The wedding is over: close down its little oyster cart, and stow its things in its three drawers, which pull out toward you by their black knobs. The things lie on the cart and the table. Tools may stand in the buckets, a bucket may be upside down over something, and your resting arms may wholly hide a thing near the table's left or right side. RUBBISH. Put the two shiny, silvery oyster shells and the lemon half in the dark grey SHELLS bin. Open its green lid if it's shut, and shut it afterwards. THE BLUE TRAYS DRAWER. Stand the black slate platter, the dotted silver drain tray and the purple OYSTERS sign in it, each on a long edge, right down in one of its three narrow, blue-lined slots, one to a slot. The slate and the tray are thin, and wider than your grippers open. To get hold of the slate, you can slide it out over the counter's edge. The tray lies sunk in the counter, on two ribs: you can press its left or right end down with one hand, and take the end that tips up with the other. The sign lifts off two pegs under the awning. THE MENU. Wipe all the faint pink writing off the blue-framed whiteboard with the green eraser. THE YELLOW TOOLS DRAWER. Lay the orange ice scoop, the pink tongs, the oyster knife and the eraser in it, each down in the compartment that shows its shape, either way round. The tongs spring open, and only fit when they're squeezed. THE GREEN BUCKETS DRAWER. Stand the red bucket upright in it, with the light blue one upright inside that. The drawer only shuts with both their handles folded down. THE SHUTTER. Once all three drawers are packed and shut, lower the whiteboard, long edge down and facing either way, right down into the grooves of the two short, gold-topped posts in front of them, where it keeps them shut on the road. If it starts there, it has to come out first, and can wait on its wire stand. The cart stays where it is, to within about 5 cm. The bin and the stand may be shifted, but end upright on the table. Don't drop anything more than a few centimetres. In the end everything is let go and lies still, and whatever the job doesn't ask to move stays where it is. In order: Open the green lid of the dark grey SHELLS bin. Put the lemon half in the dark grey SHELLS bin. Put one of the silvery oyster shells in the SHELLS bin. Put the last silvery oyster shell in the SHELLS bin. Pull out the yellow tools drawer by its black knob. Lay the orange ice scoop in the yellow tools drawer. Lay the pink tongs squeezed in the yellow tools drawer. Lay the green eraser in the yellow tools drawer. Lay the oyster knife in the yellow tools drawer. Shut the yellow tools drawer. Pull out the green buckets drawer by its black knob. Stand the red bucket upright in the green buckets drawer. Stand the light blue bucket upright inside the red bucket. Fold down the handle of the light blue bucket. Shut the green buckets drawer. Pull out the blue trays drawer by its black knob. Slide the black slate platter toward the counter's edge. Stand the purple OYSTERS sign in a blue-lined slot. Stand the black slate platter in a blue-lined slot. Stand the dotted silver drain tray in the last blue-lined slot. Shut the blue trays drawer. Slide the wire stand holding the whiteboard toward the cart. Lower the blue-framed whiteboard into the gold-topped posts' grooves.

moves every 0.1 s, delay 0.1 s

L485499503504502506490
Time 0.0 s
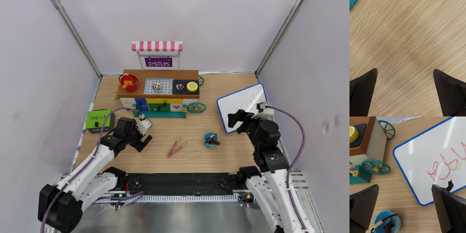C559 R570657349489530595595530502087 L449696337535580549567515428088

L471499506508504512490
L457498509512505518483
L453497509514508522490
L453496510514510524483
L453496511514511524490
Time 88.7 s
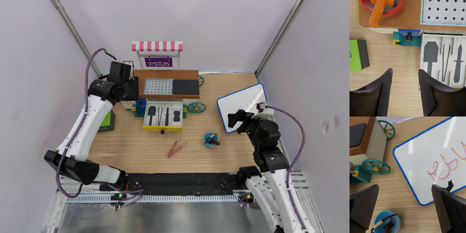C559 R570657349489530595595530502087 L446645370502573568600501495040

L483488532495504498500
L484491527497503498500
L488495522497504498500
L492496517497504497500
L493493518499504497500
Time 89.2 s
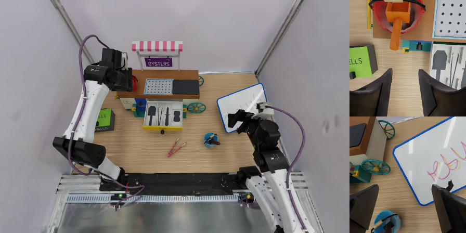C559 R570657349489530595595530502087 L439643379502577563600501495040

L493494518499503497500
L493496515499502497500
L496496513500503497500
L497496512500502497500
L497496511500502497500
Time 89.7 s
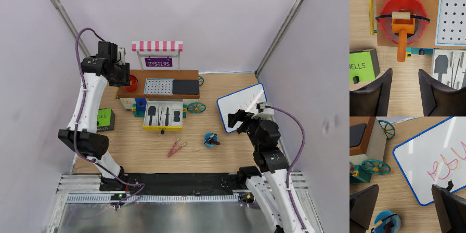C559 R570657349489530595595530502087 L436642384504579561600499494040

L497495512501502498500
L497496511501502498500
L498497508501502498500
L500496507501502498500
L500496506501502498500
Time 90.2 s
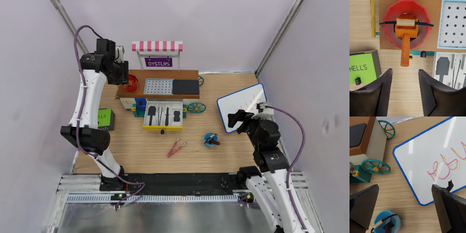C559 R570657349489530595595530502087 L434642387504580560600499495040

L501496506502502498500
L501497506502502498500
L501497505502502498500
L501497505
L501497505
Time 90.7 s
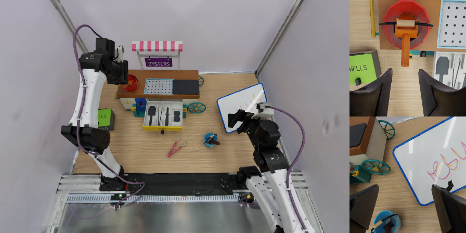C559 R570657349489530595595530502087 L434641387506580560600497493040

L501498505
L501498504
L500498503
L500498503
L500499502
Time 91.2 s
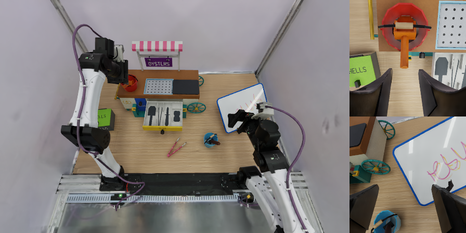C559 R570657349489530595595530502087 L434641388507579561600497492040

hold
hold
hold
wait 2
L499513503499500501500
L498525508499501502500
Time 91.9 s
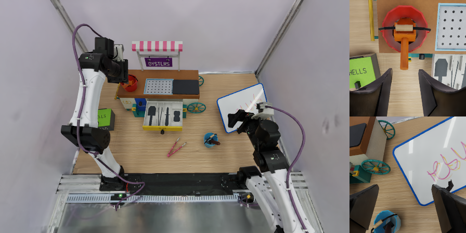C559 R570657349489530595595530502087 L434640389507578562600497492040

L498532509
L497529508
L497515507503501501500
L498507507505501501500
L498503503504501501500
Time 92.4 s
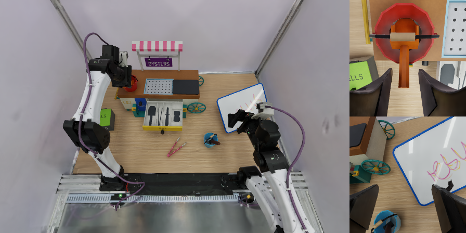C559 R570657349489530595595530502087 L434653392507581558600498491040

L499499500504500501500
L499495498503500500500
L499494496
L499494494
L499494494
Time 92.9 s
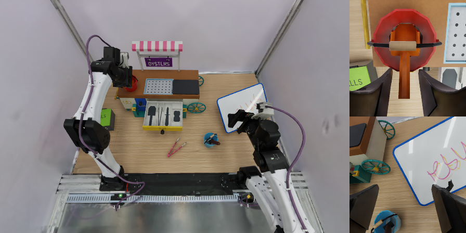C559 R570657349489530595595530502087 L434655394507580559600498491040

L499494494502500500491
L499494494502500500491
L499494494502500500482
L499495496501500500482
L499498498500500500482
L499502500499500500486
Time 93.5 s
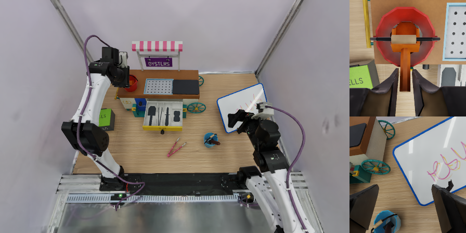C559 R570657349489530595595530502087 L434653392507579562600498491018

L500503500499500501489
L500503500499500501494
L500503500499500500494
L500495498499500500494
L500487496
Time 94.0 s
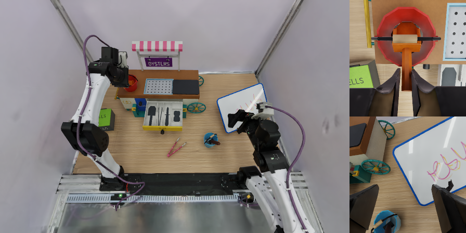C559 R570657349489530595595530502087 L434653392507578562600498491015

L500478489
L500472484
L500472474
L500472465
L499467459
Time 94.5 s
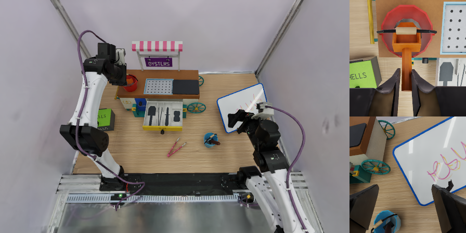C559 R570657349489530595595530502087 L433646389507579561600498491015

L498460456
L498467468
L499480479
L500492489
L501499495
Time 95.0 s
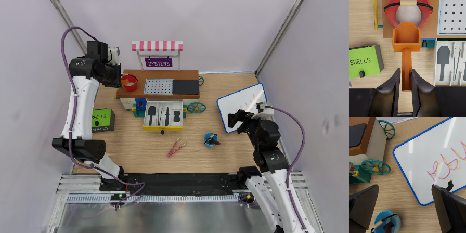C559 R570657349489530595595530502087 L432636378507578562600498491015

L501498497
L501497498
L501497499
L502497500
hold
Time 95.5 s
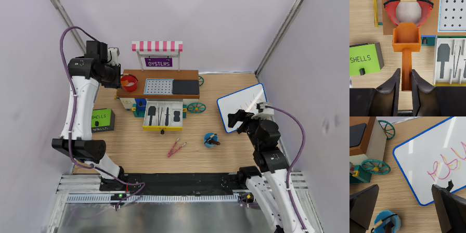C559 R570657349489530595595530502087 L432636377507579561600498491015

L502501501
L501502501
L501502502
L501502502
L502502502
L501502501
hold
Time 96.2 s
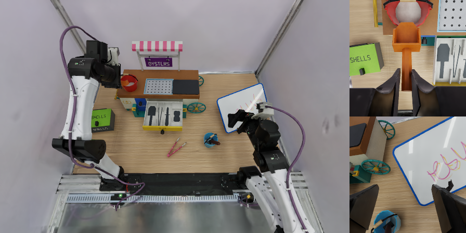C559 R570657349489530595595530502087 L433636377507579561600498491015

hold
hold
L509503490502500500490
L519506479505500500490
L523507473506500499490
L525506473509500499490
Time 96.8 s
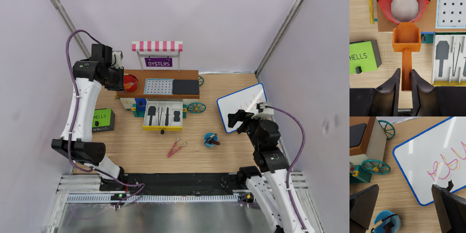C559 R570657349489530595595530502087 L437640372507580560599499490015

L525510478510499498490
L522517486509498499490
L523523491509498499490
L523523495510498499490
L521521496510498499490
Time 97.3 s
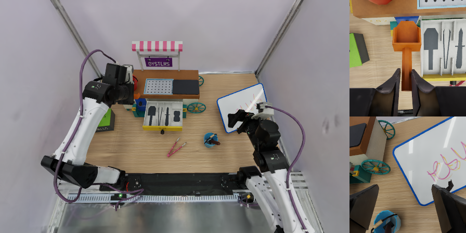C559 R570657349489530595595530502087 L448649362509576564599500487015

L522521496511498498490
L520520498512497498490
L519520497512496497490
L513511501510496498490
L510507503511496497490
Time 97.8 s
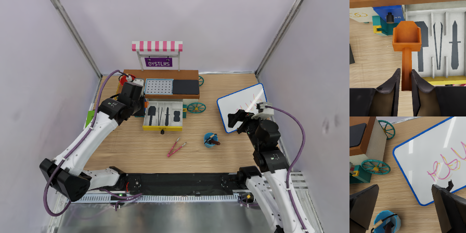C559 R570657349489530595595530502087 L457660358510572569599501485015

L508505503510496496490
L508508499509496497490
L507506499508497497490
L506504500508497497490
L504504501507497497490
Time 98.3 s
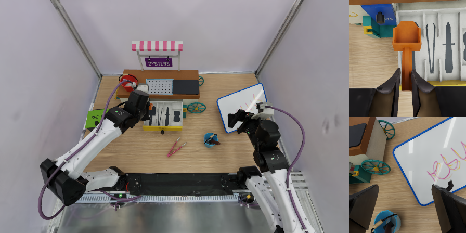C559 R570657349489530595595530502087 L461663357510567573599499487015

L503503500507497498490
L503503500506497498490
L503504500506497498490
L501503500505497498490
L499501500504498499490
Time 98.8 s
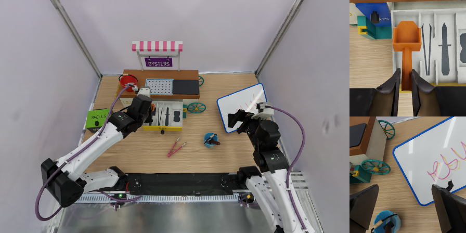C559 R570657349489530595595530502087 L463666357511564576599498488015

L498499501504498499490
L497498501503498499490
L497499500503499499490
L497500500
L497499500
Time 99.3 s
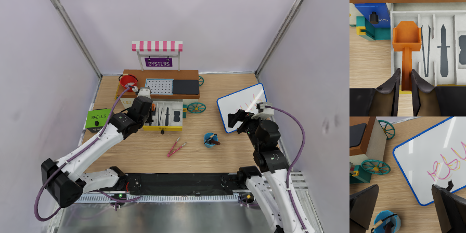C559 R570657349489530595595530502087 L463666357511562578599497489015

L498499501
hold
hold
hold
hold
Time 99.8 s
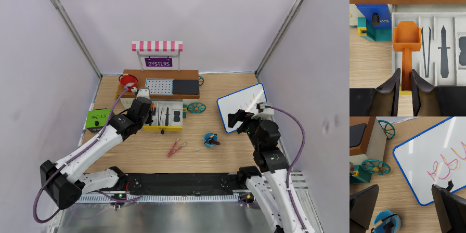C559 R570657349489530595595530502087 L463666357511561579599497489015

hold
L500509500
L500518501500499501490
L500525501
L501525502
L503520501
L504517500
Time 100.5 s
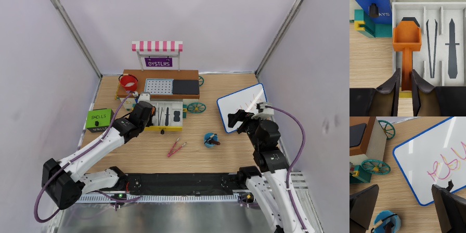C559 R570657349489530595595530502087 L462674356509562578599499490015

L504515501
L504514500
L503516498
L502515497
L502516496497501501490
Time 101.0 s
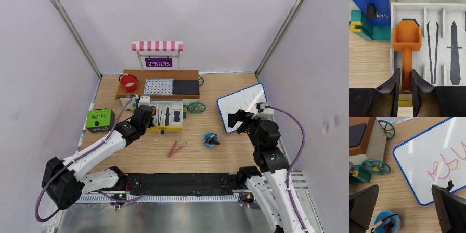C559 R570657349489530595595530502087 L463677358509557582600497491015

L502519495496502502490
L501521494495502502490
L501523494494502502490
L501522493493502503490
L501522492493502503490
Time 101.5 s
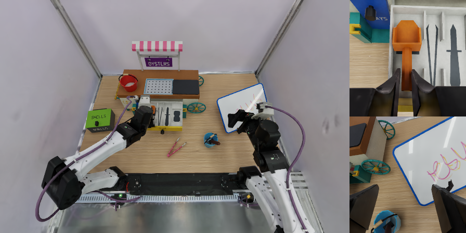C559 R570657349489530595595530502087 L463677359509554583600496492015

L500521491492502503490
L500521491492502503490
L500521491492503504490
L500521491492503504490
L500520491492502503490
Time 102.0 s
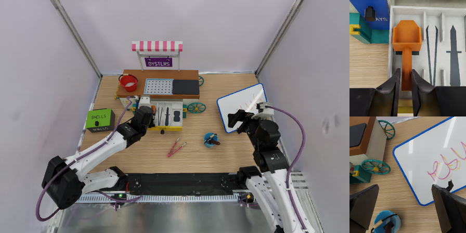C559 R570657349489530595595530502087 L463678359509554583600496492015

L499517491493502503490
L499512492494502502490
L499507493496501501490
L499505494497501501490
L500503496
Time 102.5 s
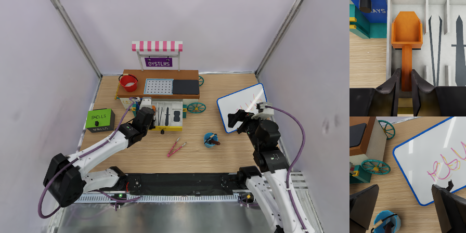C559 R570657349489530595595530502087 L463682358509558581600498491015

L500503497
L500502497
L500502497
L500502498
L500502498
L500502498
L500502498
L500502498
L500502498
L500502498
L500502498
L500502498
L500502498499500500514
L500502498499500500513
L500502498499500500512
L495503498
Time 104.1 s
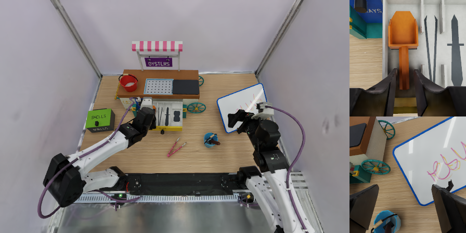C559 R570657349489530595595530502087 L464682358511558581599496489026

L494503499499498502500
L494502499
L494502499
L495485495499499502500
L496468492
L504464480498504503510
L512461473500508503510
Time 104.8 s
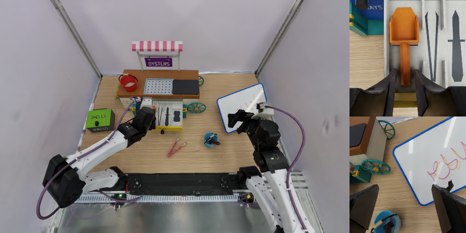C559 R570657349489530595595530502087 L464679354510563577599499488029

L520463469502512502507
L516471478503510501500
L517482477502511500510
L519488480504511498510
L527485480508513495507
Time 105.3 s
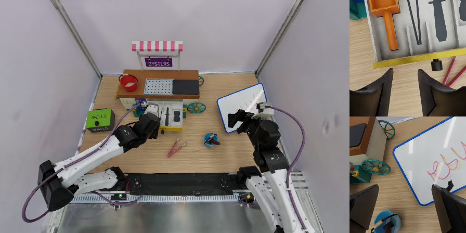C559 R570657349489530595595530502087 L469678338518571568596504471045

L524481491510509492500
L526486496510508491509
L529493499510508489509
L536500495510512489507
L535492502511509487500
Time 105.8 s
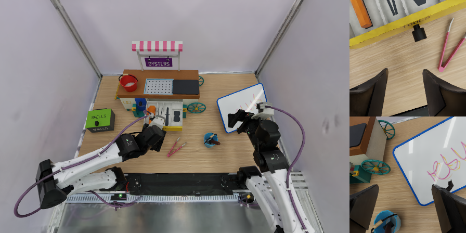C559 R570657349489530595595530502087 L472684328525575562589507456054

L541489507512510484500
L546491511512511482500
L549497509512513482500
L547492511512512483500
L548487515512511483500
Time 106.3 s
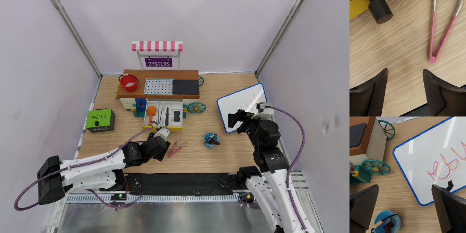C559 R570657349489530595595530502087 L477696321534577554582504443054

L549482518513510483500
L547482519513509483500
L544482519512508484500
L541478520512507484500
L540475520512506484500
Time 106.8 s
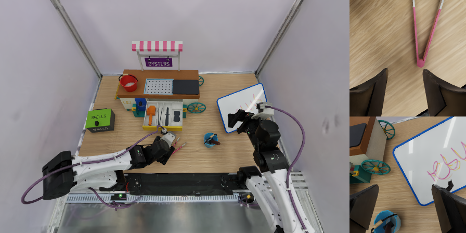C559 R570657349489530595595530502087 L483703319542576548575501434054

L538474520512505484500
L536475520512504485500
L535476520512504485500
L534476520512504485500
L533474520512503485500
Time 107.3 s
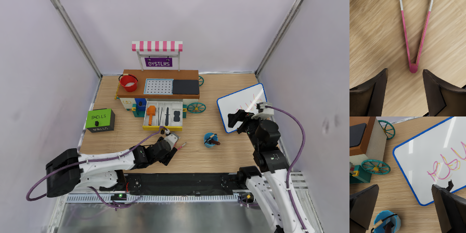C559 R570657349489530595595530502087 L486705318546576546572499430054

L531471521513502485500
L530469522513501486500
L529468522513500486500
L528468521512500487500
L528469522512500487500
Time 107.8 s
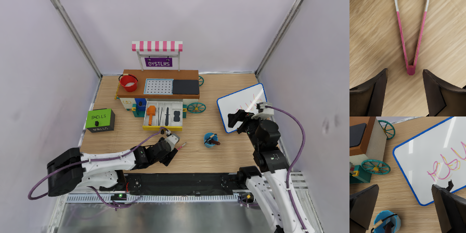C559 R570657349489530595595530502087 L487706318548575545570498429054

L527469521512500487500
L525471520511499487500
L523473517509499488500
L519477514507498490500
L514483509504499492500
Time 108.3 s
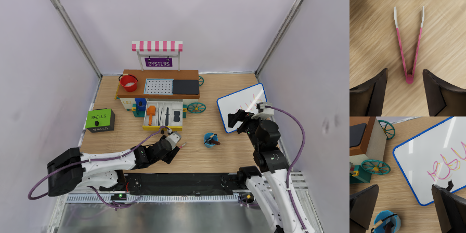C559 R570657349489530595595530502087 L491702322553569550569499428054

L508491505502499495500
L503497502
hold
hold
L498502499
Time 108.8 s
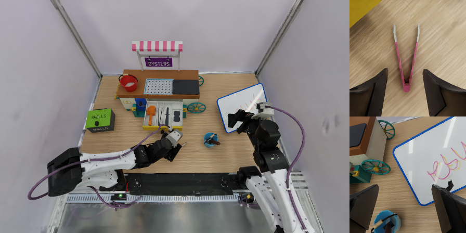C559 R570657349489530595595530502087 L495698324556564552569498428054

L498502499
L499502499
L499502499
L499502498
L499502498
L499502498
L499502499
L502513502
L505524505500500500500
L506529506
L505529506
L506521507
L508516508502501497500
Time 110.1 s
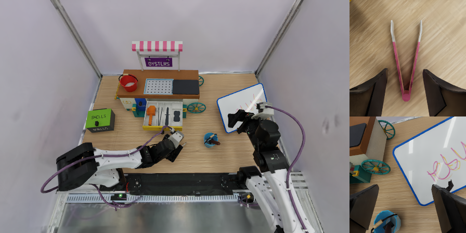C559 R570657349489530595595530502087 L496706325555566552570498428054

L505512505502501498500
L502508502
L500504500
L498503500
L497505499501502501495
